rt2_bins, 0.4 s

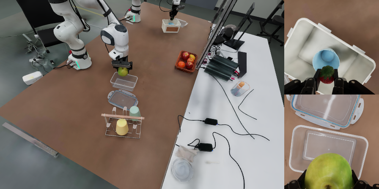R 439 -554 134, -1 1 -100, -92 -39 0, 78. L 494 560 149, -1 1 -100, -43 -90 0, 29. Camera 844 -1189 863, -20 56 -81, 90 43 8

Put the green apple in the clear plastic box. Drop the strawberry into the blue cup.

0 129 124 128 128 128 128 142 128 131 128 128 128 128 254
